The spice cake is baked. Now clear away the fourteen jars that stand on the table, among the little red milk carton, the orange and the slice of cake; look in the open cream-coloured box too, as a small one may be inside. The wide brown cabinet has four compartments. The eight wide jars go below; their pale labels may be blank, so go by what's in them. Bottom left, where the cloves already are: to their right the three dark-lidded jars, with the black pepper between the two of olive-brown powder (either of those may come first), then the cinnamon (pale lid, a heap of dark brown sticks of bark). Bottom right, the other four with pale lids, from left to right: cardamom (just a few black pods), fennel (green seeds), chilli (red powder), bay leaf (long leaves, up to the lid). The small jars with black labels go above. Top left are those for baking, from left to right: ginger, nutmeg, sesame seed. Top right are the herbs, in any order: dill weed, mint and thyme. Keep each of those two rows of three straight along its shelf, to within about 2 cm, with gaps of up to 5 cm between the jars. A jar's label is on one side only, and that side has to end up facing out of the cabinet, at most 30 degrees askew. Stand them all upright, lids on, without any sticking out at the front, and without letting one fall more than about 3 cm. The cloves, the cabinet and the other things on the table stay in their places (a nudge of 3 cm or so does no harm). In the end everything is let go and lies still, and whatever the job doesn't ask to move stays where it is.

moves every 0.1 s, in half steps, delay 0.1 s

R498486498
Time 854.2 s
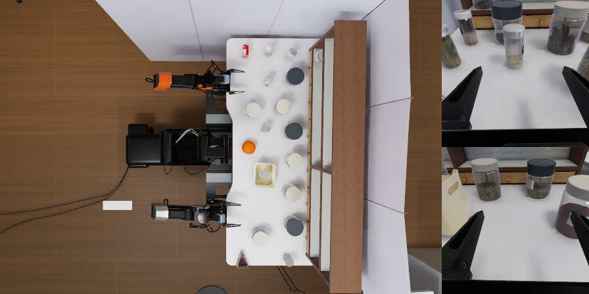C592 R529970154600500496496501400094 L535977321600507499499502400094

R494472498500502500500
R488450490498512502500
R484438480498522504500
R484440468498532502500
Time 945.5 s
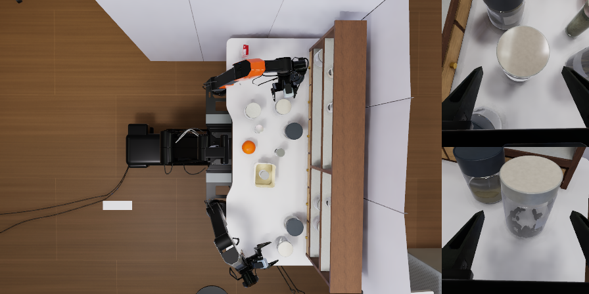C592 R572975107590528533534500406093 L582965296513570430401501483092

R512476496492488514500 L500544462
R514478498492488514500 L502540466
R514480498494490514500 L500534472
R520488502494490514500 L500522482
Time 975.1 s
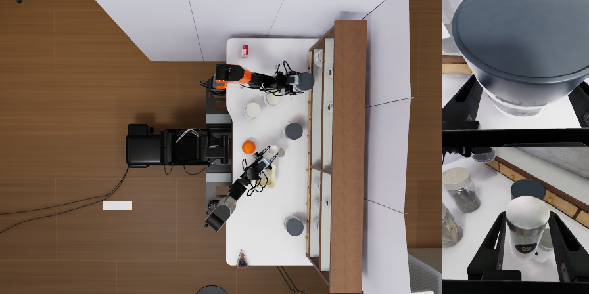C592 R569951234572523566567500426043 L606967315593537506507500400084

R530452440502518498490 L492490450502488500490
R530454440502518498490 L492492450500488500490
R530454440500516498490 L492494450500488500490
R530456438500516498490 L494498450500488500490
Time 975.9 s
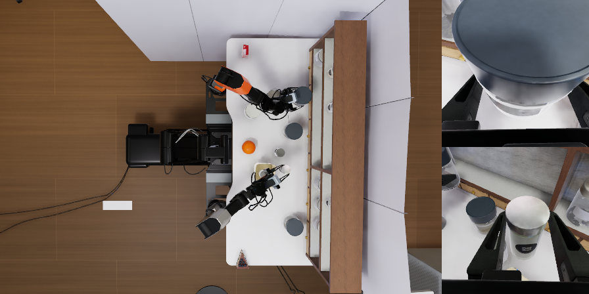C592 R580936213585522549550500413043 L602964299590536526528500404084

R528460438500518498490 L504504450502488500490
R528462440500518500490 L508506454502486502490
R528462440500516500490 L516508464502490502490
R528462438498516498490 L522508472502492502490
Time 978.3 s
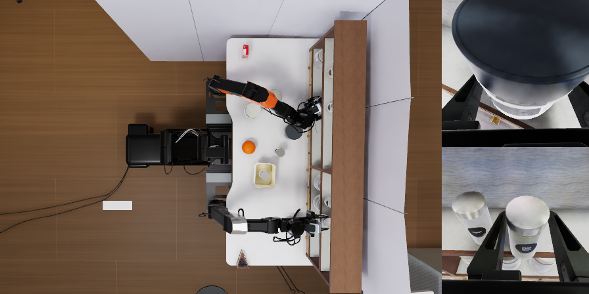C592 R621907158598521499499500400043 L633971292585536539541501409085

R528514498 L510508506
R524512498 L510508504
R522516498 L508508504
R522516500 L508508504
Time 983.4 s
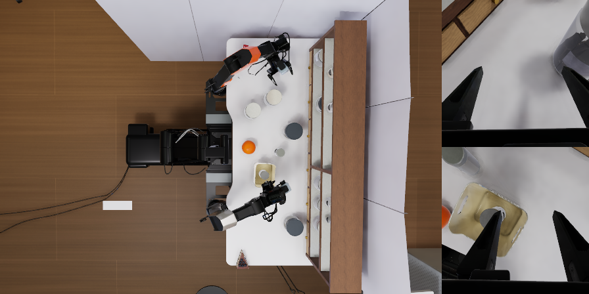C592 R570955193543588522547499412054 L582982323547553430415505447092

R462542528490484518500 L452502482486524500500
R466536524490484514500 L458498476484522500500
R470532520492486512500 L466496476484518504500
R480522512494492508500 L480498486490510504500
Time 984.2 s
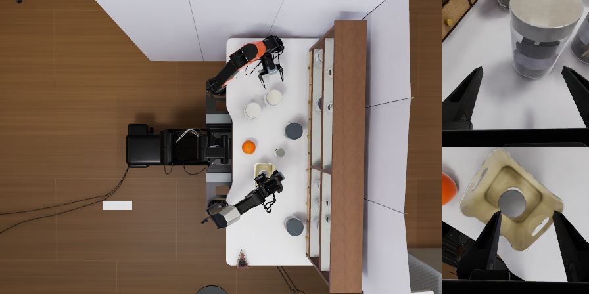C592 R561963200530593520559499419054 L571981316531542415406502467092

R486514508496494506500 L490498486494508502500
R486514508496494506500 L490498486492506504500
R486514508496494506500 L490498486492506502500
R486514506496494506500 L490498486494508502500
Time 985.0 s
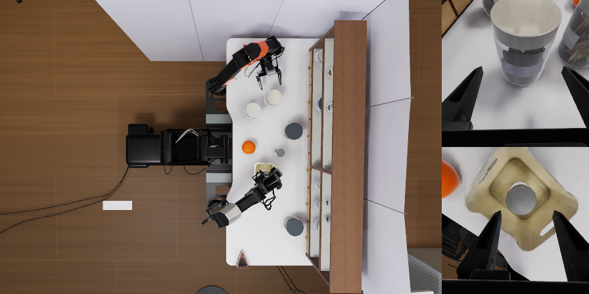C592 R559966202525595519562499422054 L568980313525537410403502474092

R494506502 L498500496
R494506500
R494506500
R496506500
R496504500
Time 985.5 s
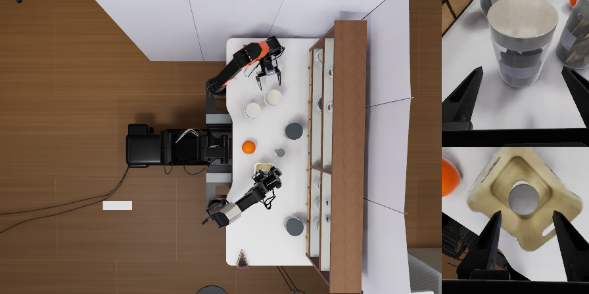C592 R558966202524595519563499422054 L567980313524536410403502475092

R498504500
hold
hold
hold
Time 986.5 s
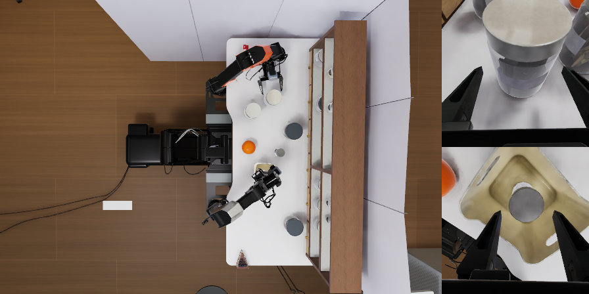C592 R559973203524595519564500423054 L570985306518536409402500480092

R504540502 L504530458
R502526502 L500520472
R502516502 L498510482
R502506500 L500504492500502498494
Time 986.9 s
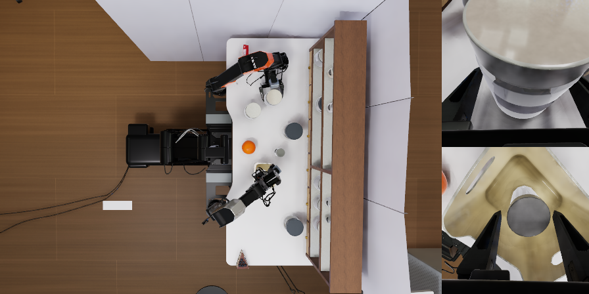C592 R559980204523596519564500423054 L571990298516536408401499483092

L498500498500502498494
R502500500500502500473 L498500500500500498473
R502500500500502500473 L500500500500500500476
R502494500500500500485 L500488502502500498486
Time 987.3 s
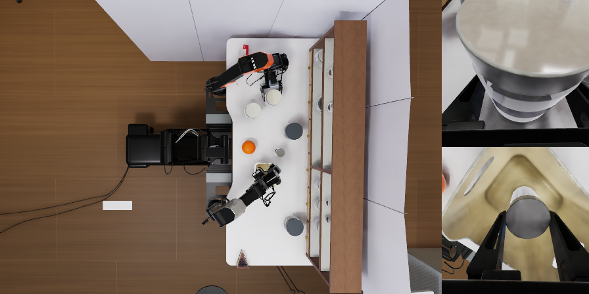C592 R559980203523596518564500423043 L571990298515536408401500484079

R502490500500500500486 L500478502502500498485
R502478500500500500486 L502464498500498500485
R504464500502500498486 L504454494500496498490
R506456502 L504456488500494496490
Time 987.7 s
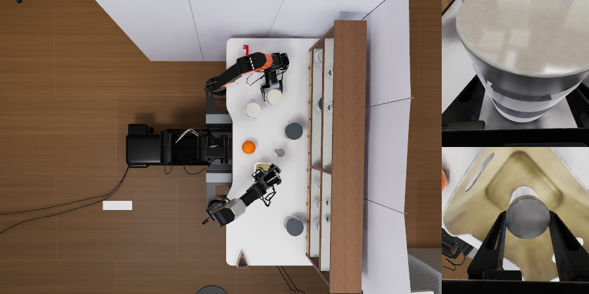C592 R559978203521596517563500423042 L571986298515537408402498483079

R504454502 L504462484500492496490
R504464502504500496490 L504474486500494494490
R504476502 L500482490500496494490
R502486500 L500490494
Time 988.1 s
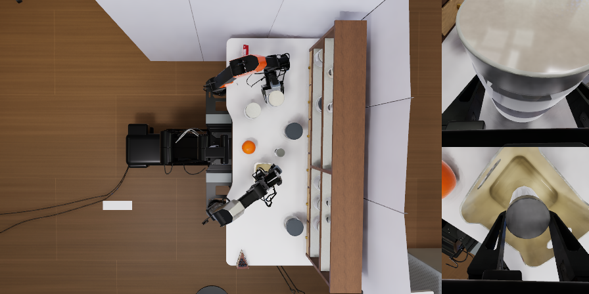C592 R559972204522596518564500423042 L572980295521536409403499477079

R502490500 L498494496
R500494500 L498496498
R502494500 L498496500
R502494500 L500496500
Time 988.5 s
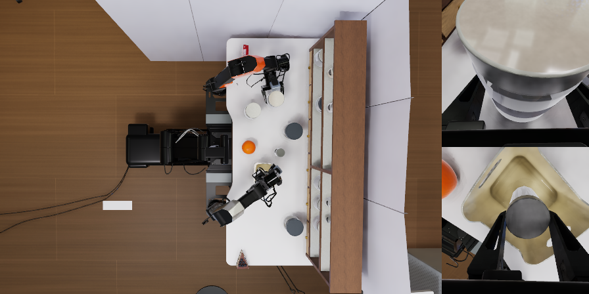C592 R559971203522596518564500423042 L572979295521536409403500477079

R502494500 L500496500
R502494500
R502496500
hold
hold
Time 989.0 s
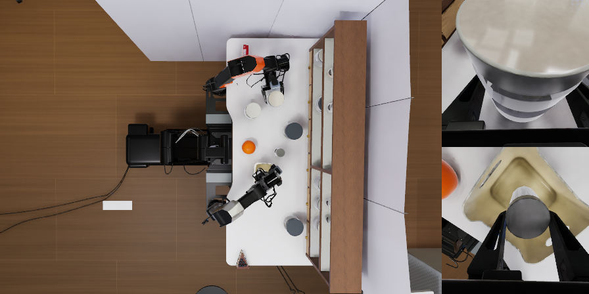C592 R559971203523596519564500423042 L572979295521536409403500477079

hold
R500484500500500498490 L500496496
R500470500502500496490 L502492492500496502490
R498446498504500494490 L506484486500494500490
R496430496504500494490 L506478482502494496490
R498430498504500494490 L506480482502494496490
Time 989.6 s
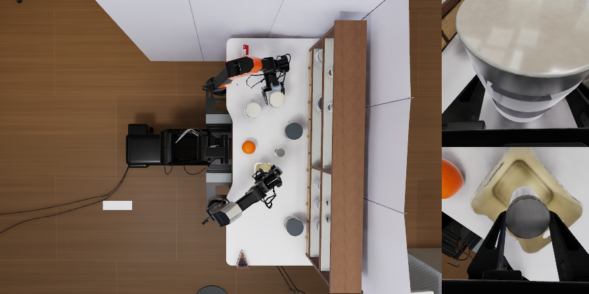C592 R558962203525595520564499423042 L573976293525536410404499473079

R498430500506500492490 L508478480502492496490
R498430500504500494490 L510476476502490498490
R500448500504500496490 L506478480502494496490
R504464494502504498490 L508474476502492494490
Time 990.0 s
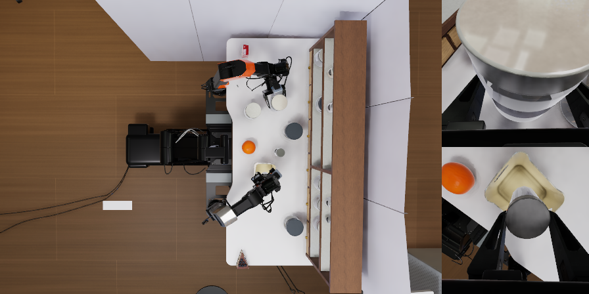C592 R557948203530592524564499423042 L575972289530536412406499467079

R500472484500508500490 L514468468502484498490
R504486462498520502490 L514456456502482494490
R506498444498530504490 L516452448502480494490
R506504428498536504490 L518454444502478494490
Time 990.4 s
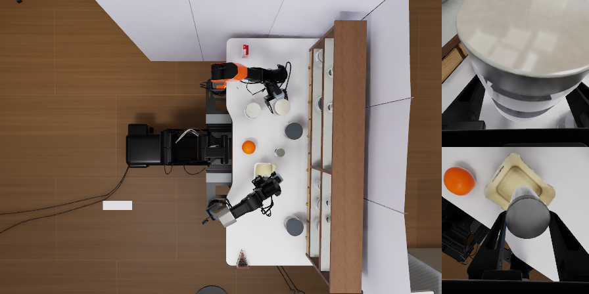C592 R558944197532592521555500417042 L579965281543537418412498452079

R506504422498540504490 L518456440500476494490
R508504420498542504490 L518462438500476494490
R510506422498542504490 L520468434502476494490
R512512424498544506490 L522476430500474496490
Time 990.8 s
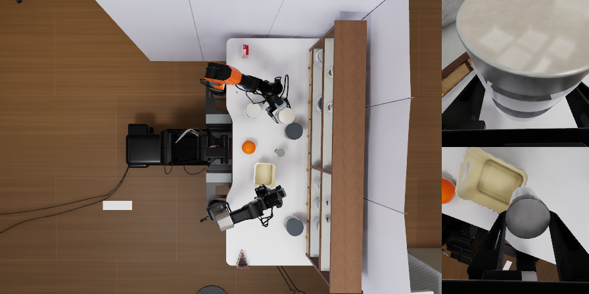C592 R560945182534593512531501405042 L583959271559538429424499435079

R516520426496544508490 L526478426500474494490
R518526428496542510490 L526488426500474496490
R520528430498542508490 L526492424500474498490
R522532430498544508490 L528492424500474496490
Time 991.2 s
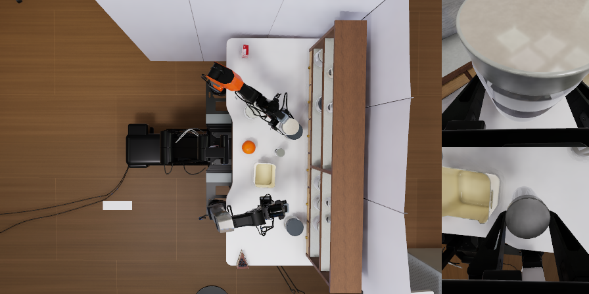C592 R563948169532595502502501400042 L588956258574537444440500420079

R520534430498544508490 L528494424500472496490
R520536430498542506490 L528500426500472498490
R520536430498542504490 L528502424500472498490
R520536430498544504490 L532506428500470498490
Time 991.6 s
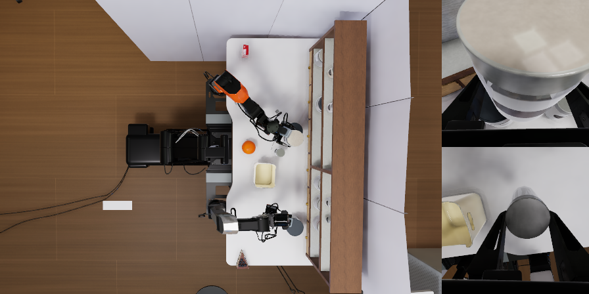C592 R567953156530595493473501404042 L594957245585537462459501409079

R520536430498544504490 L532510428500468498490
R520538430498542504490 L536518442500468498490
R520538430500542504490 L538524452498470498490
R520538430500540504490 L542530482500474498490
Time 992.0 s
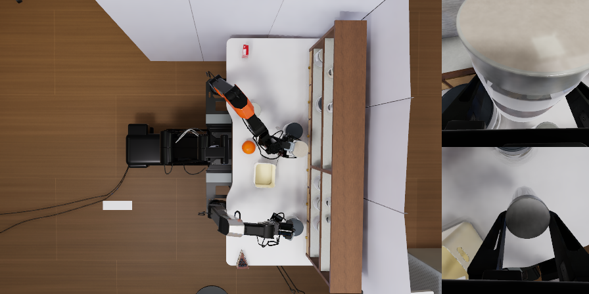C592 R570958144527595486449501414042 L600960235591537480478501402079

R522540428500540504490 L544530504500480498490
R522540430500540506490 L550520514500488500490
R524540430500540506490 L558514514500492500490
R528542432500540506490 L568508506
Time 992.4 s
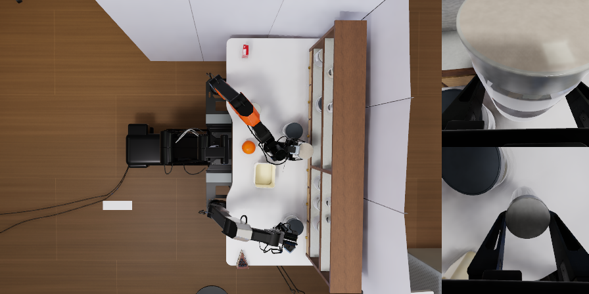C592 R575964131522595480428502431042 L608966235592537490489501401079

R528542432498538506490 L572512500
R526542438500534504490 L568512500
R526542444500530504490 L562512500
R514530464500518504490 L538506500
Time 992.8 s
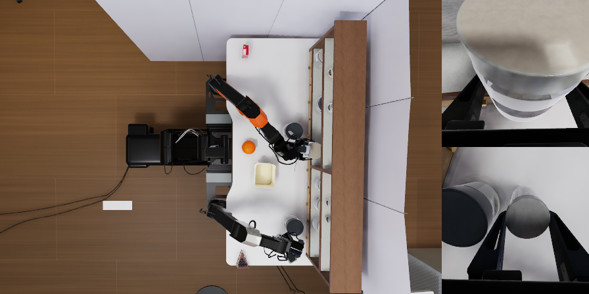C592 R580970118515596475412501453042 L622969234592538491490501401079

R510526470500514504490 L532500500
R510526470500516504490 L534502500
R508520476498512502490 L528502502
R506524480500510504490 L526504504
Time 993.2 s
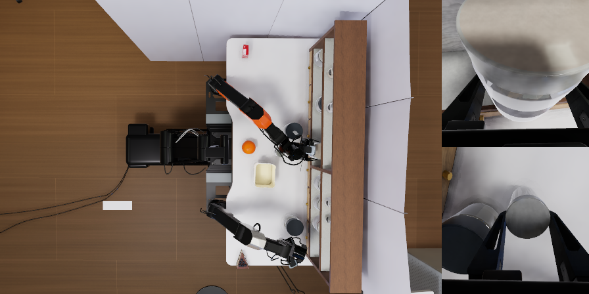C592 R583974113513596473408501461042 L627970234592537491490501401079

R506524480500510504490 L526504500
R504518482500508502490 L522498502
R502520488500506502490 L520500504
R500520492500506502490 L518500502
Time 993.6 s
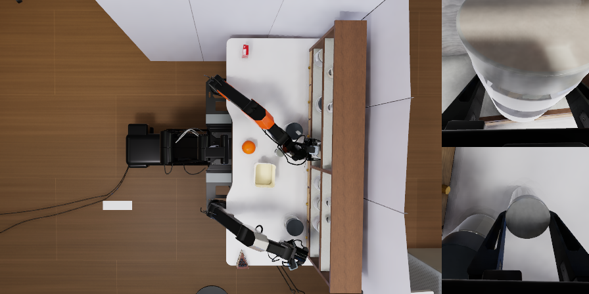C592 R584976110512596473406502465042 L631971234592537491490501401079

R500520494 L518500502
R498520496 L516502502
R498520498 L514504502
R496516498 L510504502
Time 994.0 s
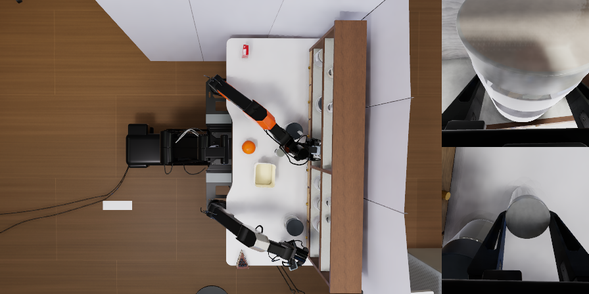C592 R584978110512596473406502466042 L633972234592537491490501401079

R496514498 L508502502
R496512498 L508504502
R498508498 L506502502
R498506498 L506500502
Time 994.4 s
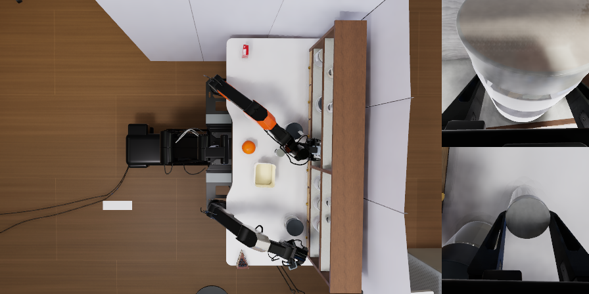C592 R584981110511596473406501466042 L633972234592537491490501401079

R498504498 L504500502
R496504498 L504500502
R496504500 L504500502
R498504500 L504498502
L504500502
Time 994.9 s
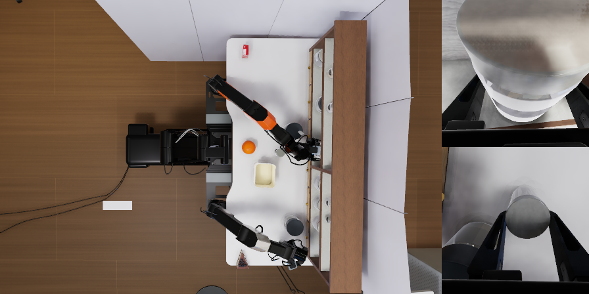C592 R584981110511596473406501466042 L634972234593537491490500401079

hold
hold
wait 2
R500500500500500502524 L500500500500500500514
R500500500500500502524 L500498500500500500509
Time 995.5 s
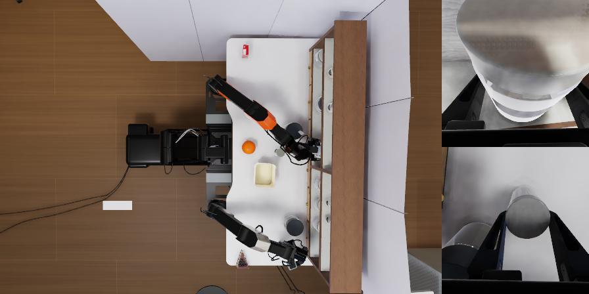C592 R584981110510596473406501467046 L634972234593536491490500400080

R500488502500500500517 L490496502500500500505
R498476504 L480496502
R498468504498496498500 L460494502
R498468504496492498500 L446488502
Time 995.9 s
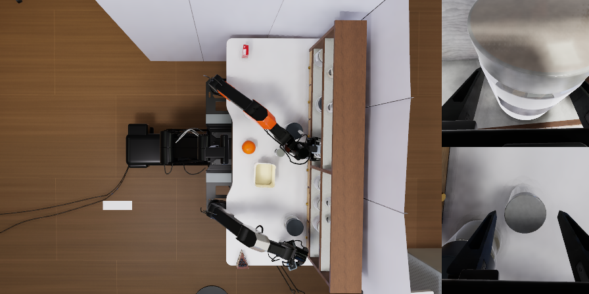C592 R584978110510596472406501467065 L633972235593536492491501400088

R496472506494480496500 L432482500500504500500
R496474506490472492500 L428476500502506502500
R490476508488468490500 L424482500500508502500
R486478510486466488500 L424486500500510500500
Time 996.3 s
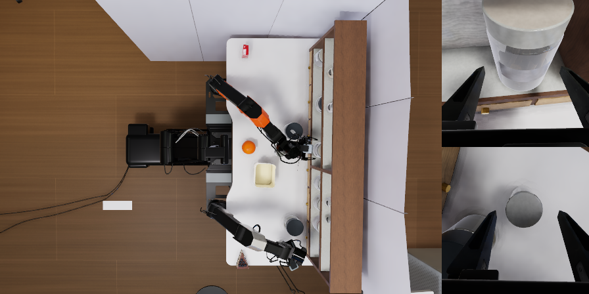C592 R583974110518593469413500451065 L619967236593536490489501401088

R486480508486466486500 L422498500500512498495
R484482508484466484500 L420504498500514498495
R484486506484468482500 L420508500500514498491
R480490506486468482500 L420508500500514496493
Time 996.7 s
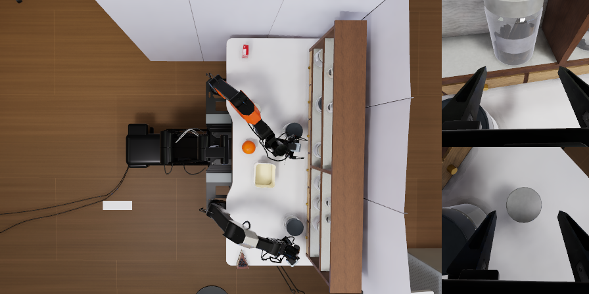C592 R582973111535587465429500430065 L605966236593533482481500402080

R480490502486470480500 L420510500500514496489
R480492500484472478500 L420512500500516496492
R478494500484472476500 L422512502500516494492
R478498502486472476500 L422512502498514494495
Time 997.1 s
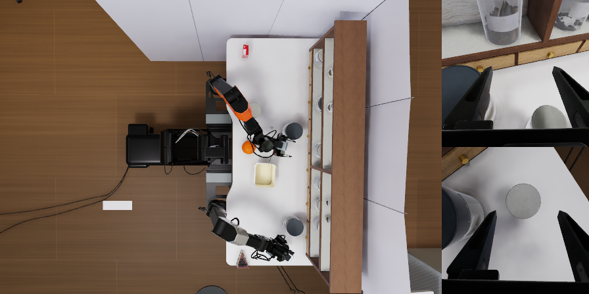C592 R580973111551579466444501417065 L592967236592529474473500404069

R478498500486474474500 L428514502498514496500
R478502498486476472500 L432514500500514496500
R478504498488478472500 L442512502500510496500
R478506498488480472500 L450510502500510496500
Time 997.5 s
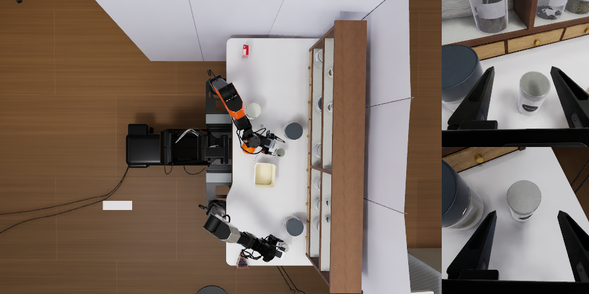C592 R577974112573562473464501407065 L578968236591524465464500407066

R484504496492488484500 L470508500500506498500
R484506496494488484500 L474506500500506498500
R488504498494484476500 L472506500500506498500
R484510496496490484500 L476508502
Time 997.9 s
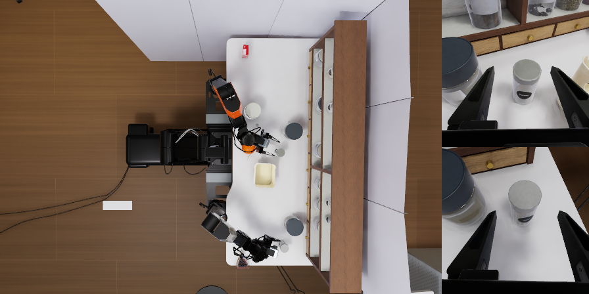C592 R575973112585548478475500403065 L573969236590522462461500408066

R484514498496490486500 L480506500
R490510498496488482500 L480504500500504500500
R488514496498490486500 L480504500
R488518496500490488500 L482504502500504500500
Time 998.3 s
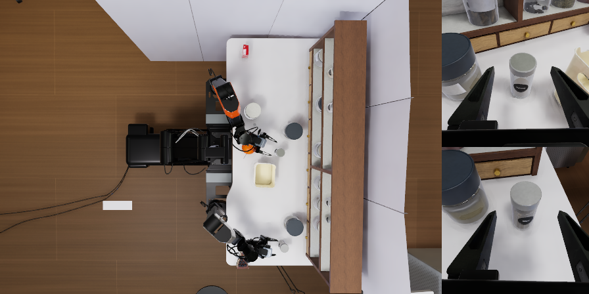C592 R574974112591538483482499402065 L570970236589522461460500408066

R488514496498488484500 L482504500500506498500
R490514494500494490500 L486504500
R492516494502498496500 L488506500
R496510498500496496500 L488506500
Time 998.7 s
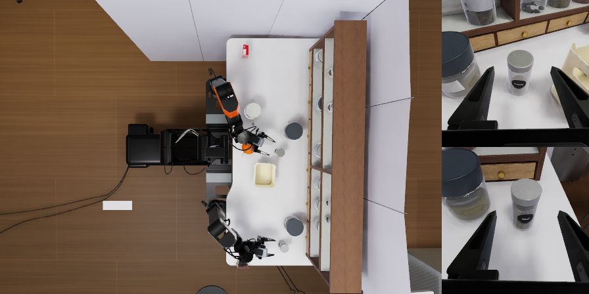C592 R572975112595528489489499401065 L568970237589520459458500409066

R498508498 L490504500
R500506500 L492502500
R500504500 L494502500
L494502500
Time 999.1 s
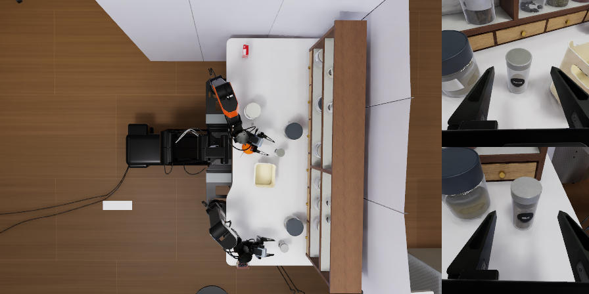C592 R572976112596527490489499401065 L567970236589520459458500409066

L496504500
L496504500
L496504500
hold
hold
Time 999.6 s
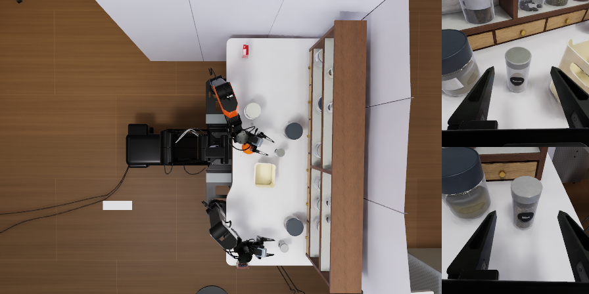C592 R571976112596527490490499401065 L567970236589521458457501410066

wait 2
R516510498 L518510494
R530520496 L536520488
R544536494 L554534484
R554546496 L560538478
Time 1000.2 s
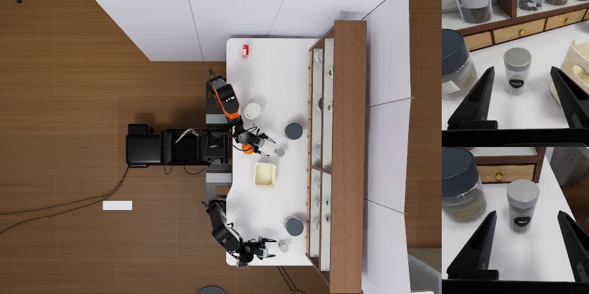C592 R576978110596526489489497401065 L571973234588521457456500410066

R552544498 L554532480
R548540500 L548526482
R532528502 L532516488
R522520504 L522510492
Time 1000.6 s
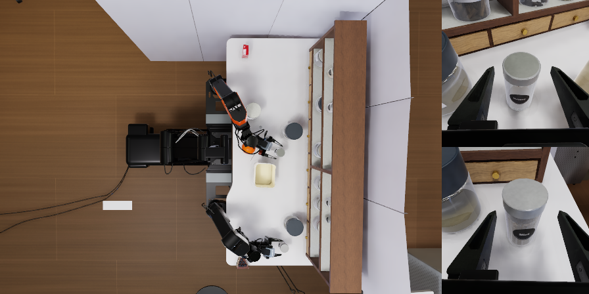C592 R583984109596527489489499401065 L579978231588521458457500410066

R512510502502500500485 L510504494500500500485
R506504502502500500485 L506500498500500498485
R502502502500500500469 L504500500500500498469
R502498502500500500476 L504502500500500500475
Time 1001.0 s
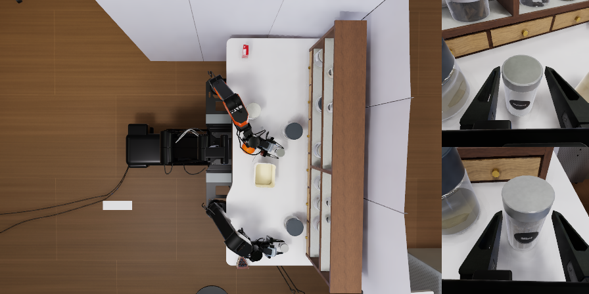C592 R585985109596527490490499401042 L581979230588520458457500410042

R502488500500500500487 L504490500500500500486
R502476502500500500486 L504478500500500500486
R504452506500500500486 L504454508500498500486
R510426510 L506428514
